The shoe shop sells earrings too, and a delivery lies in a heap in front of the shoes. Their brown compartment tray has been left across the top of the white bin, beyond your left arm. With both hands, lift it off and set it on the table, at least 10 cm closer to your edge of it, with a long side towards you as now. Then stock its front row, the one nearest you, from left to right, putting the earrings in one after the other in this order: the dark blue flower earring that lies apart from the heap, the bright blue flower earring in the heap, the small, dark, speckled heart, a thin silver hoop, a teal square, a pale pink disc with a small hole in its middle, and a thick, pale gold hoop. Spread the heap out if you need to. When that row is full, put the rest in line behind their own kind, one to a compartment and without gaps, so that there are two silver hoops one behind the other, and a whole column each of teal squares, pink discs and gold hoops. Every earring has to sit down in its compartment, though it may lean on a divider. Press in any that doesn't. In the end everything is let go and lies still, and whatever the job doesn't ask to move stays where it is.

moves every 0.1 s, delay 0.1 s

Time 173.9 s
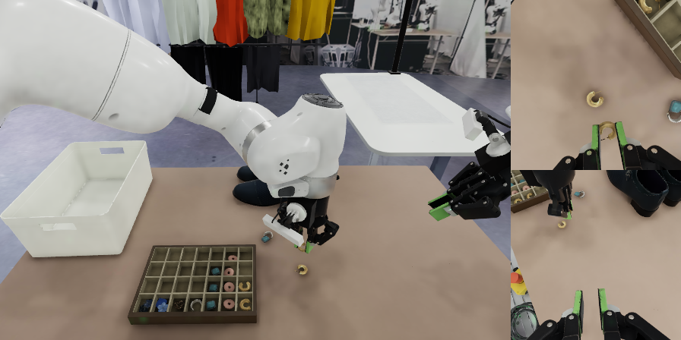C535 R589593353447582522539500592023e599522222 L531630364500600500414500551024e431520312

L464499489501467500490
L457498486501468500490
L450499484500468499490
L447499484500468499490
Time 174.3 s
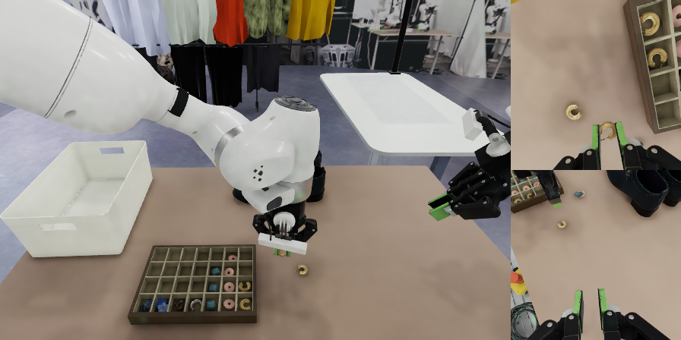C535 R589593353447582522539500592023e599522222 L517630360499600500400499505024e425513303

L454502486501467499490
L463504488501467500490
L481510493500473499490
L490513498500479499490
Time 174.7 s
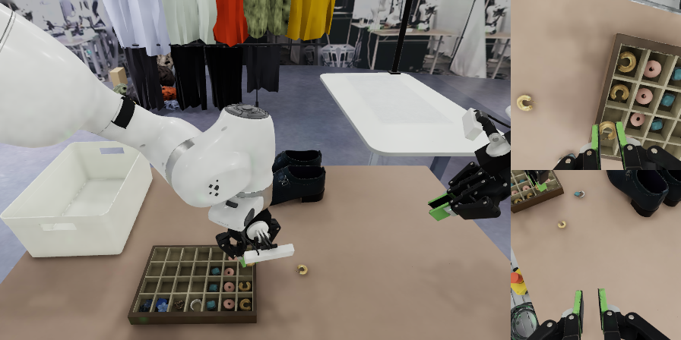C535 R589593353447582522539500592023e599522222 L499631354499600500409499458024e418508290

L499510500500489499490
L500506500
hold
hold
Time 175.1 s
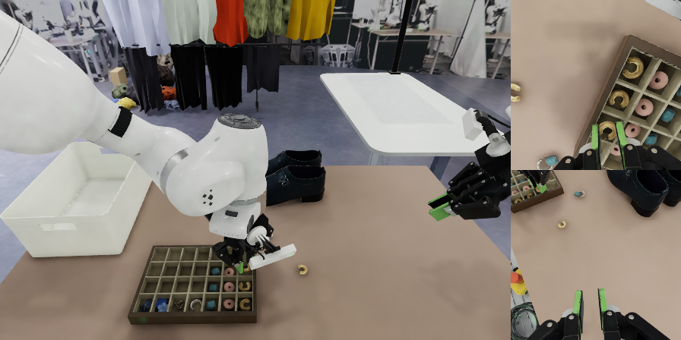C535 R589593353447582522539500592023e599522222 L498635354500600499416499446024e418508291

hold
hold
L500500500501500500514
L500500500500500500508
L499499500500500500508
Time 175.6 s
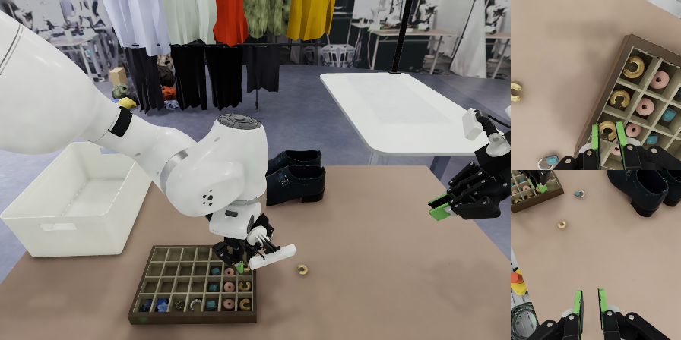C535 R589593353447582522539500592023e599522222 L498635354500600500416500446027e418508291

L499498500
L503491500500493500500
L507484500500486500500
L521486501500477500500
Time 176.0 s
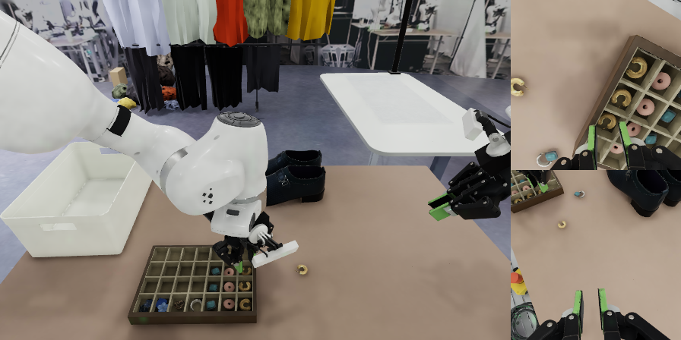C535 R589593353447582522539500592023e599522222 L499633355500600500420500440031e419508291

L533493501500469500500
L546501503500467501500
L550503505500468501500
L548501505500468501500
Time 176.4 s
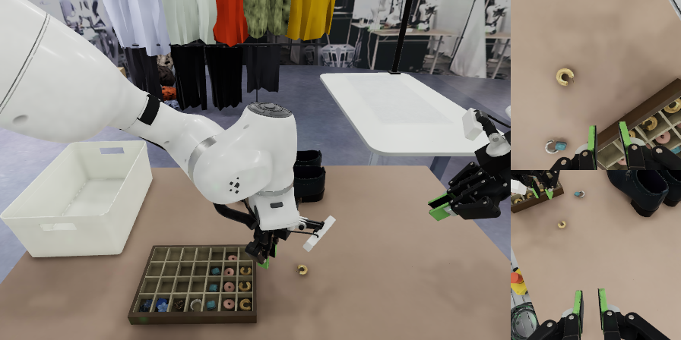C535 R589593353447582522539500592023e599522222 L510630355501600500449500414031e422510296

L542501504500467501500
L531500505500467501500
L524500504500468501500
L511500502500482500500
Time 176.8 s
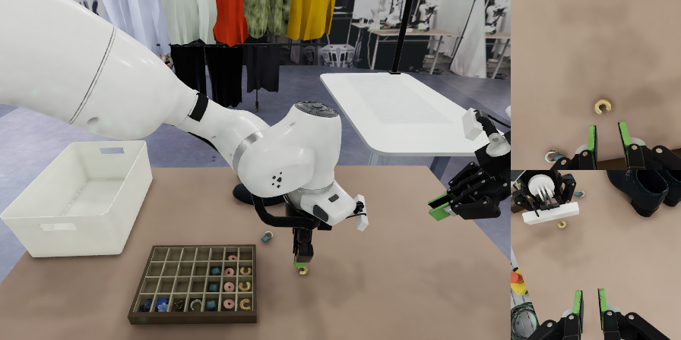C535 R589593353447582522539500592023e599522222 L528631357500600500497500400031e430516307

L504499501501496500500
hold
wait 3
L499511500
L500522500
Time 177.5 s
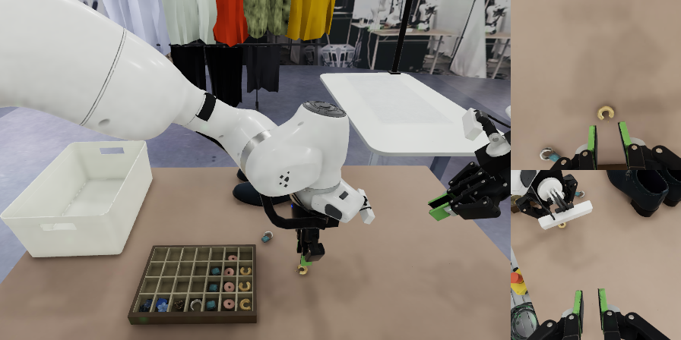C535 R589593353447582522539500592023e599522222 L531631357500600500512500401031e432518308

L501527501
L502523501
L501513501
L501508500
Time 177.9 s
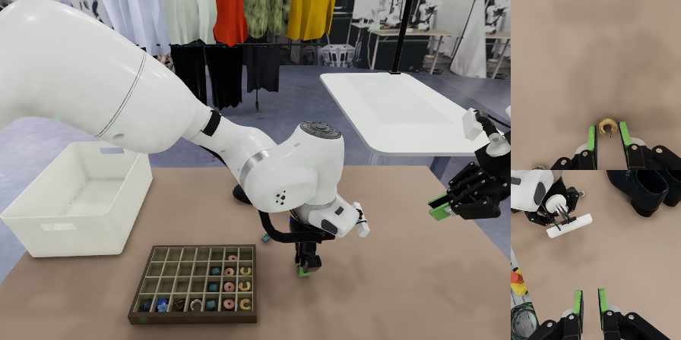C535 R589593353447582522539500592023e599522222 L530641357500600500512500401031e435520311

L501504501
L501502501
L501501500500500500468
L501502500500500500468
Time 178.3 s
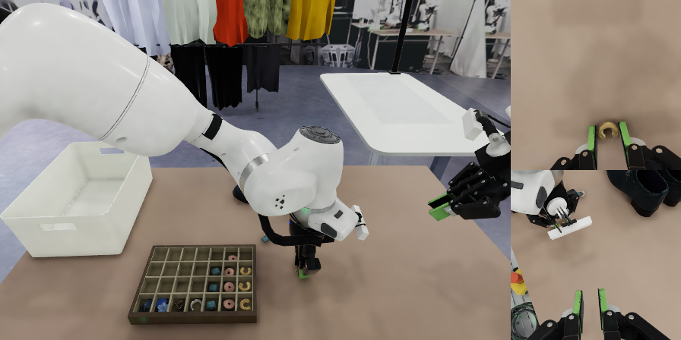C535 R589593353447582522539500592023e599522222 L530642357500600500512500401030e435521311

L501502500500500500471
L501502500500500500476
L501498500500500500476
L501494500499500500476
L500482500
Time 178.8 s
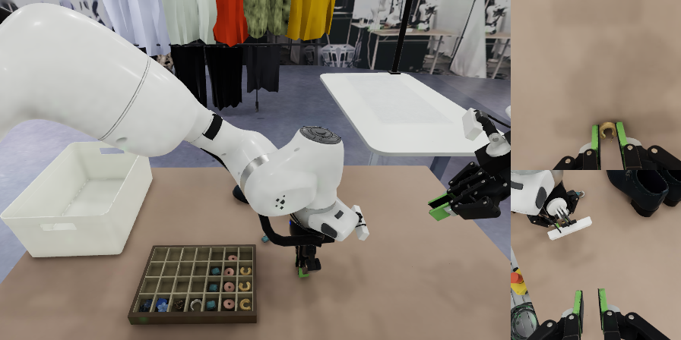C535 R589593353447582522539500592023e599522222 L531642357500600500512500401024e435521311

L499472500
L499470499
L499476498
L500489498
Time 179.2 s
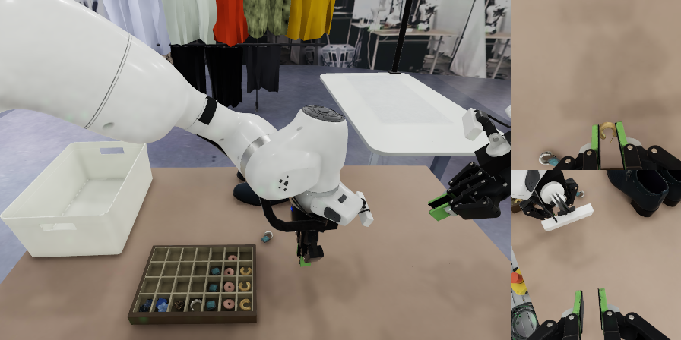C535 R589593353447582522539500592023e599522222 L531632357500600500512500401024e433518308

L499496499
hold
hold
hold
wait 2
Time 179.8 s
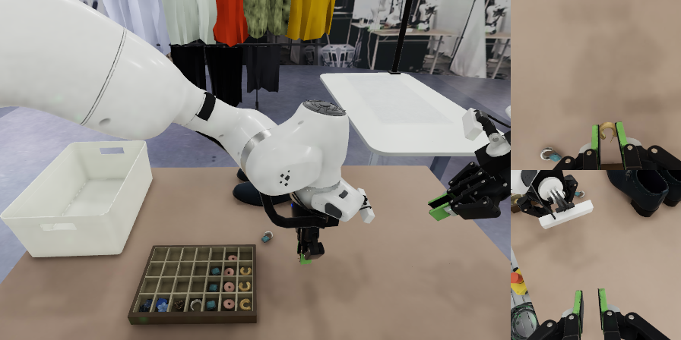C535 R589593353447582522539500592023e599522222 L531631357500600500512500401024e432518308

L489499502500496500490
L479499504500491500490
L464498507501490500490
L458499507501490500490
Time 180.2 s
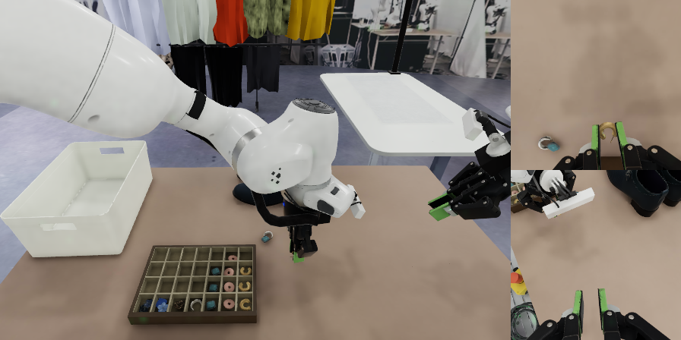C535 R589593353447582522539500592023e599522222 L525630359500600499520499402024e429516305

L451499507500490500490
L448500509500490500490
L455502508500491499490
L464504505501491499490
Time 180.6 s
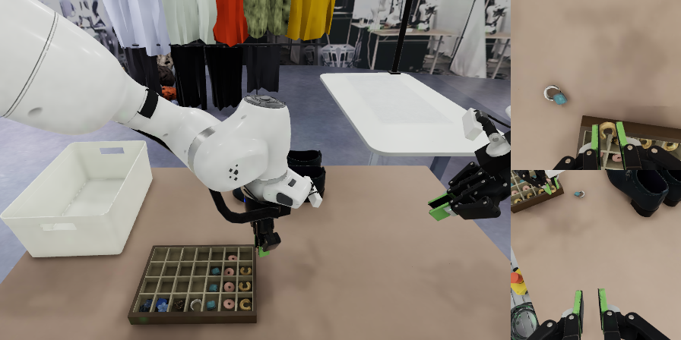C535 R589593353447582522539500592023e599522222 L505630362499600499535500406024e422510298

L481510502500492500490
L491513501500493500490
L500510501500497500490
L500507501
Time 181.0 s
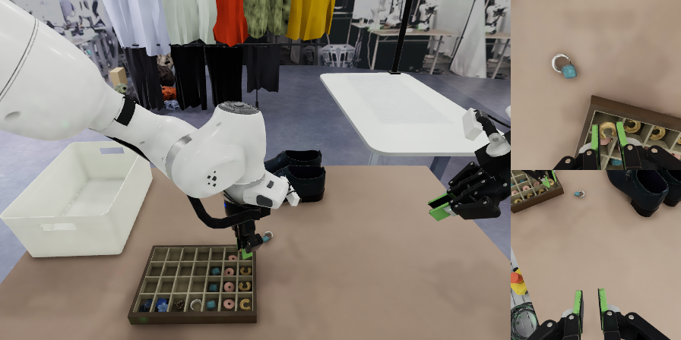C535 R589593353447582522539500592023e599522222 L497634363500600499544499410024e419509295

hold
hold
hold
hold
L500500500500500500514
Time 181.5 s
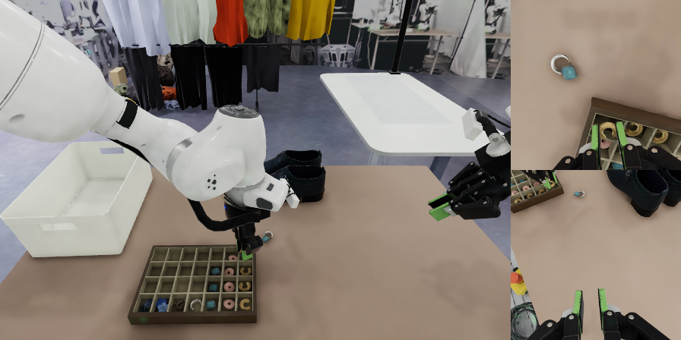C535 R589593353447582522539500592023e599522222 L497635363500600499544500410024e420509296

L500499501500500500510
L500498500500500500510
L500498500
L501492502500494500500
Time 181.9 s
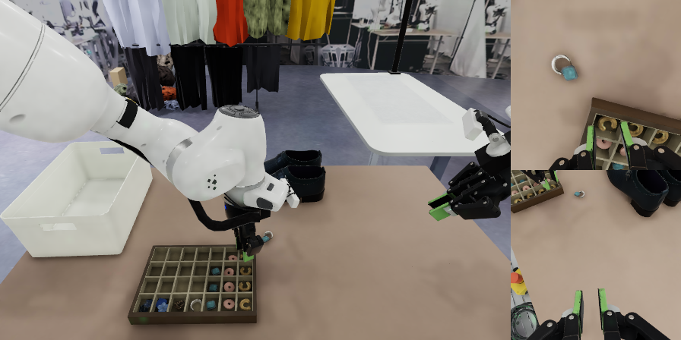C535 R589593353447582522539500592023e599522222 L497635363500600499544500410035e420509296

L503485504500489500500
L511486514500484500500
L518492521500480500500
L523501528499479501494
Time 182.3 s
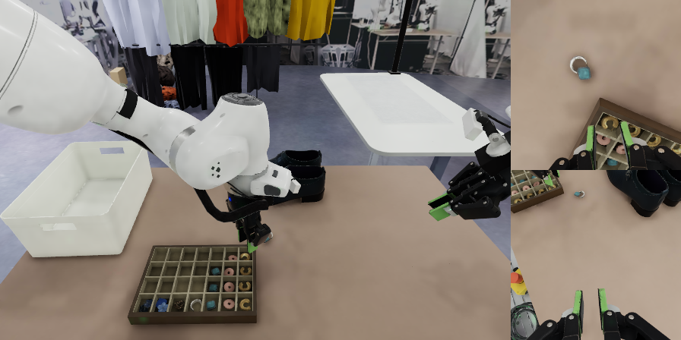C535 R589593353447582522539500592023e599522222 L500630367501600500561500421035e420510297

L524503528499479501494
L520500523500479501500
L514499518500479501500
L506499508500489501500
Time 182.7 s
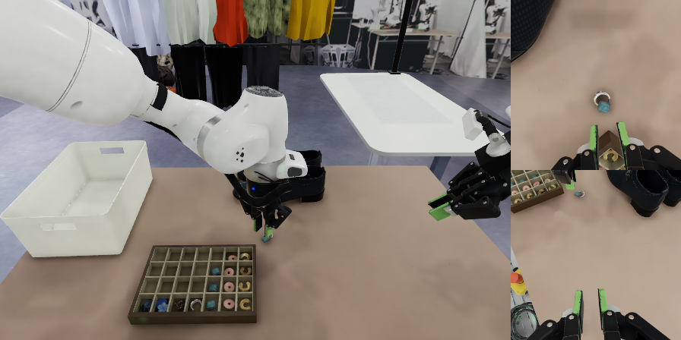C535 R589593353447582522539500592023e599522222 L509631378500600500583500444028e425515307

L502499503
hold
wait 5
L498511499500507499500
L497522498500515499500
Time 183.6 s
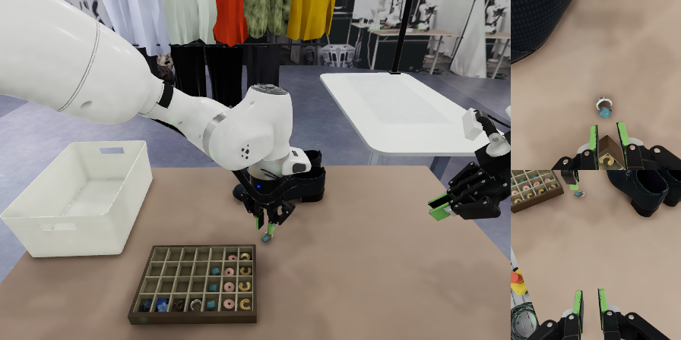C535 R589593353447582522539500592023e599522222 L510631379499600500586500449028e426516309

L498528499500510499500
L501524501
L502513502
L501508501
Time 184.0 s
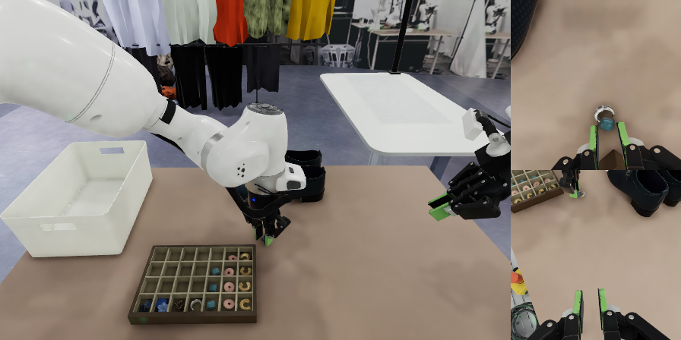C535 R589593353447582522539500592023e599522222 L509641378500600499579499438028e428518312

L501504501
L501503501
L502502501500499500471
L501502501500499500471
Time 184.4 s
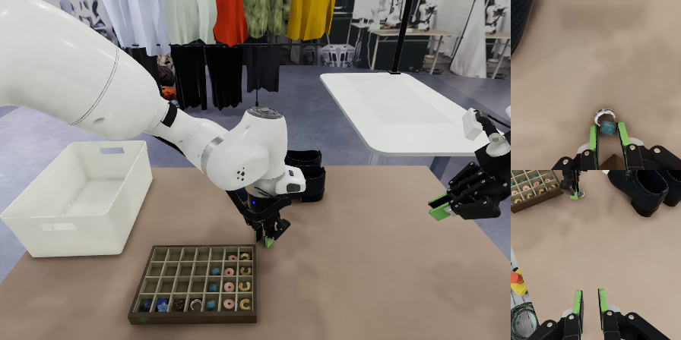C535 R589593353447582522539500592023e599522222 L509642378500600499579499438027e428518313

L502501501500500500475
L501501501500500500481
L501498501500500500481
L500494501500500500481
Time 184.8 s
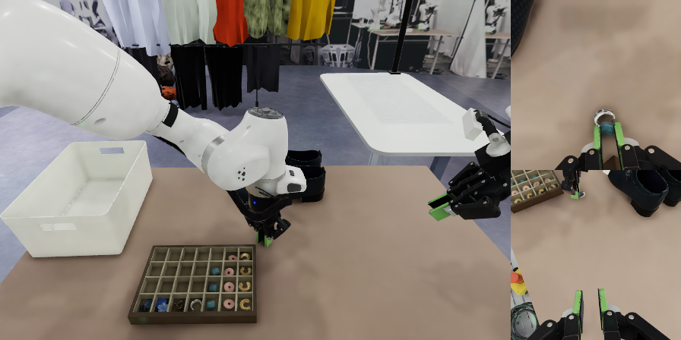C535 R589593353447582522539500592023e599522222 L509642378500600499579499438019e428519313

L500482500
L499472499
L499470498
L499477498
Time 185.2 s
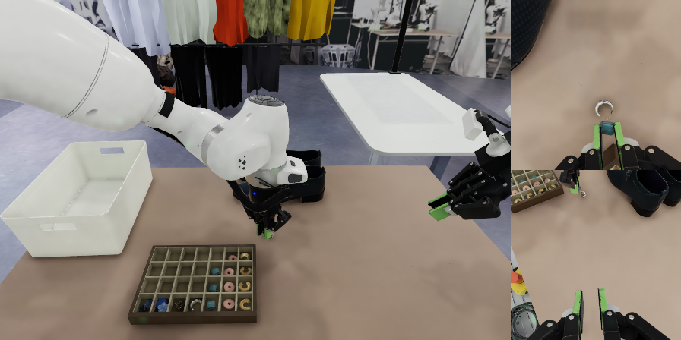C535 R589593353447582522539500592023e599522222 L509634379500600500579500438019e427517310

L500490498
L500497498
hold
hold
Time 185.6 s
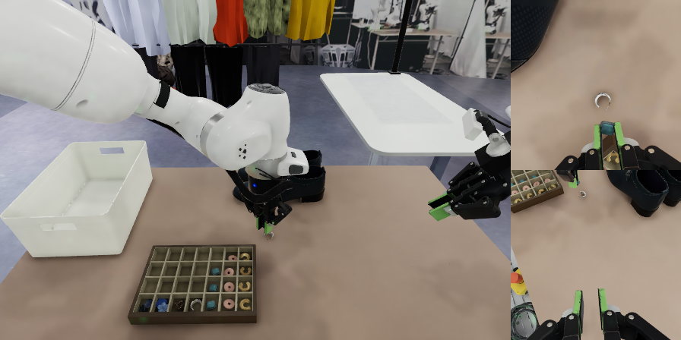C535 R589593353447582522539500592023e599522222 L509631379500600500579500438019e426515308

hold
hold
L491499495500498500490
L482499489500495500490
L469498482501494500490
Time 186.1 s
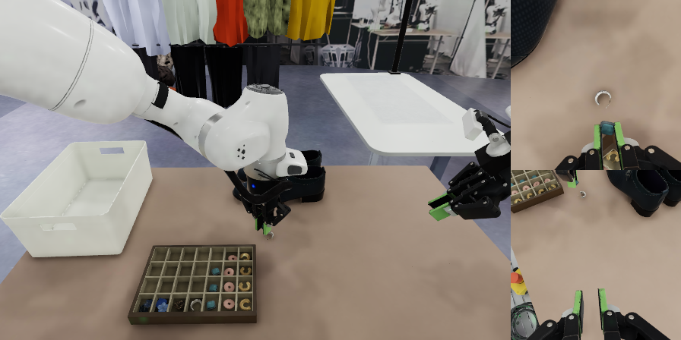C535 R589593353447582522539500592023e599522222 L507631378500600499580500440019e425514307

L463498478501495500490
L457499474500495500490
L454499473500495500490
L460501477500495499490
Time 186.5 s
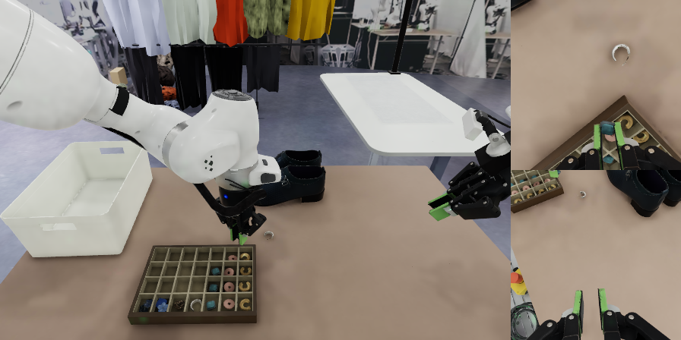C535 R589593353447582522539500592023e599522222 L491630368499600499585500447019e418509295

L468504481501495499490
L484510490500496499490
L493513496500496500490
L500510500
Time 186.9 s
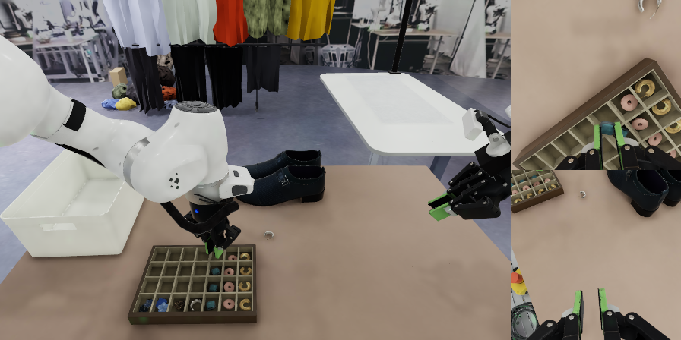C535 R589593353447582522539500592023e599522222 L480633361500600499588500453019e413506285

L500506501
hold
hold
hold
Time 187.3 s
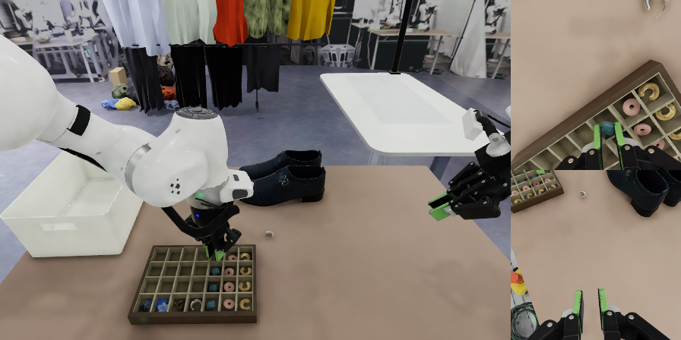C535 R589593353447582522539500592023e599522222 L480635362500600499589500454019e414506287

hold
L500500500501500500514
L500500500500500500512
L499499499500500500512
L499497500500500500505
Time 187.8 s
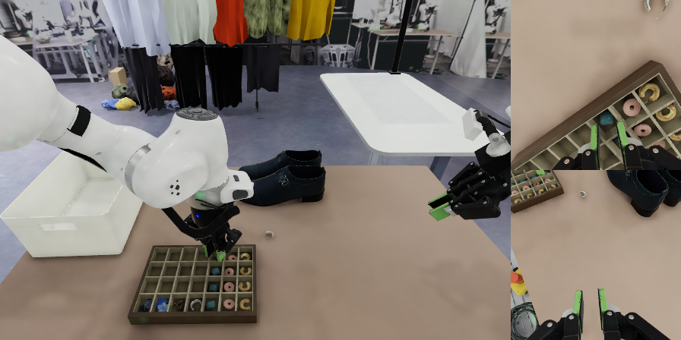C535 R589593353447582522539500592023e599522222 L480635362500600500589500454029e414506286

L503490502
L507484504
L521487514499498500500
L532494521
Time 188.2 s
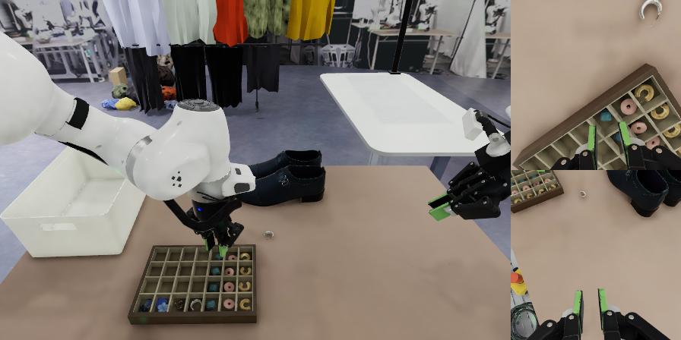C535 R589593353447582522539500592023e599522222 L482630363500600500589500455031e414507287

L544503530499498501500
L549504534500497501500
L546501531
L540501527500498500500
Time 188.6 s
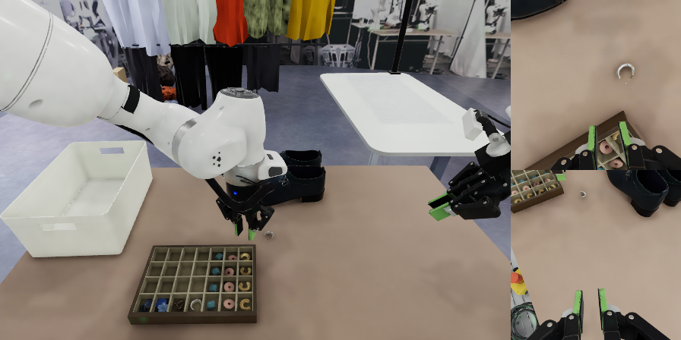C535 R589593353447582522539500592023e599522222 L500631375500600500591500458031e421511302

L529501521500497500500
L523501517500497501500
L511500508
L503500503
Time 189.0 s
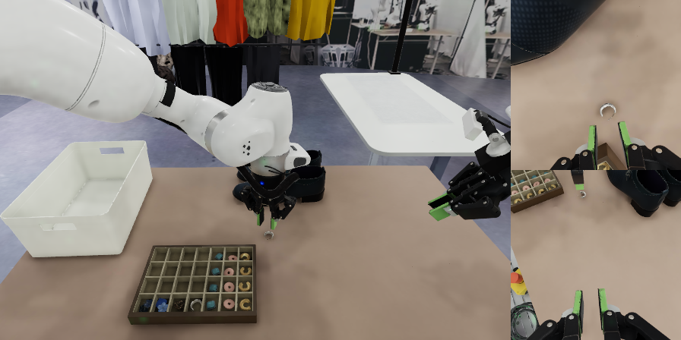C535 R589593353447582522539500592023e599522222 L511631383500600500592500461031e427517312

L498500500
hold
hold
hold
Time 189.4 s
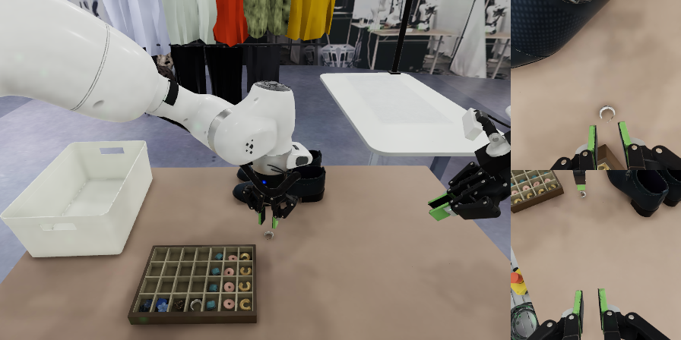C535 R589593353447582522539500592023e599522222 L512631383500600500592500461031e428518313

L501511499
L501522499
L502528500
L501524502
L500513501
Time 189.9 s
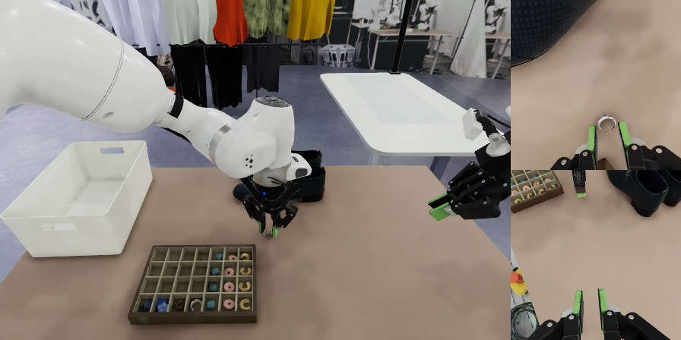C535 R589593353447582522539500592023e599522222 L512638383500600500592500461031e429520315

L500508500
L501504500
L501503501
L501502501500500500469
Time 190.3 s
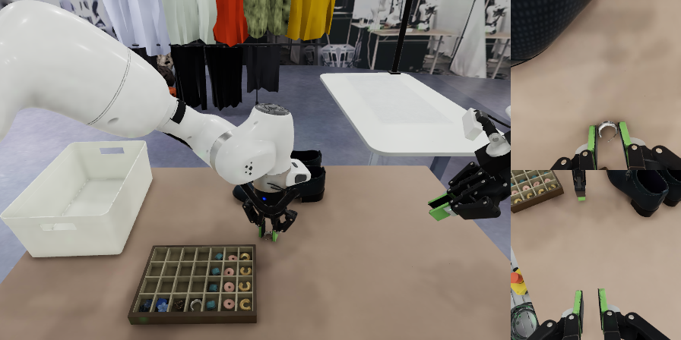C535 R589593353447582522539500592023e599522222 L512642383500600500592500461031e430521316

L501502501500500500469
L501501501500500500472
L501501501500500500476
L500498501500500500476
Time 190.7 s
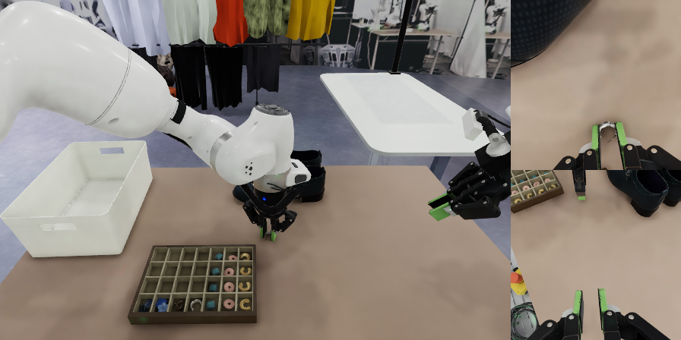C535 R589593353447582522539500592023e599522222 L512642383500600500592500461024e430521316

L500494501500500500476
L500482500
L499472499
L499471498
L499477498
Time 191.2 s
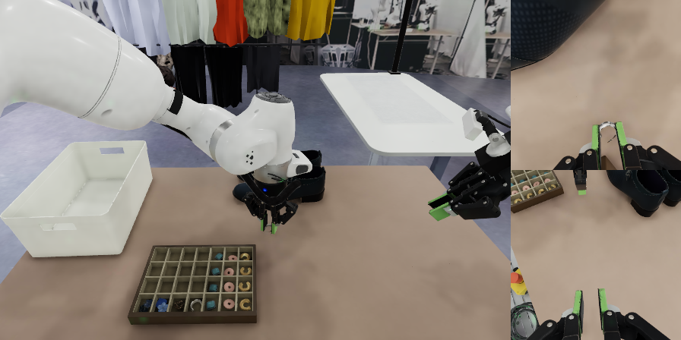C535 R589593353447582522539500592023e599522222 L512636384500600501592500461024e429520314

L500490499
L500496498
hold
hold
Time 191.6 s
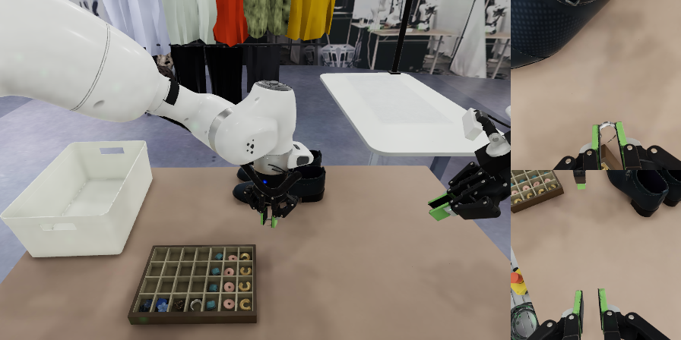C535 R589593353447582522539500592023e599522222 L512631383500600500592501461024e428518312

hold
hold
L491499491
L481499482
L469499469
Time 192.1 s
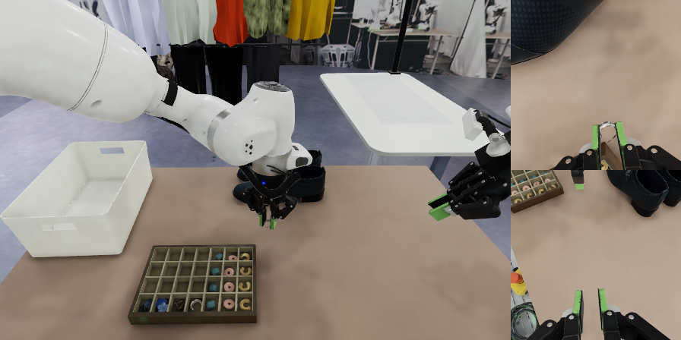C535 R589593353447582522539500592023e599522222 L510631381499600499592500461024e426517310

L463499462
L456499455500499499490
L452498453
L451498452
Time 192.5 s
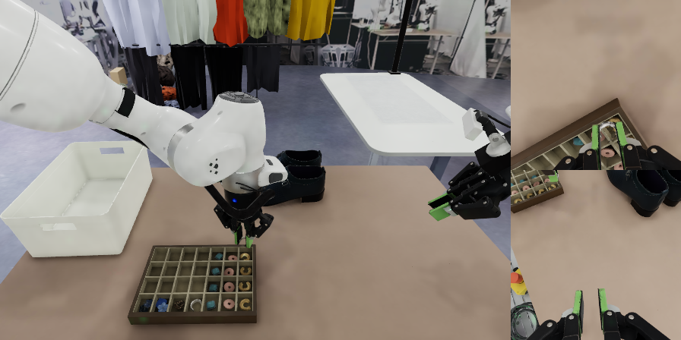C535 R589593353447582522539500592023e599522222 L494630365500600499592500462024e418509293

L453499452501499500490
L462501460
L469503467
L483509482
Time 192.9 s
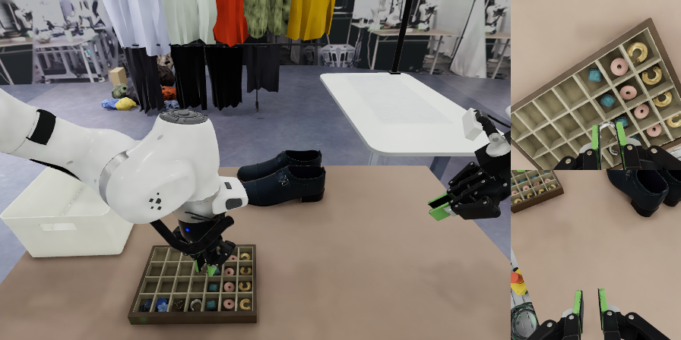C535 R589593353447582522539500592023e599522222 L476630347499600500593501463024e408505272

L491514492
L499512499
L501507500
hold
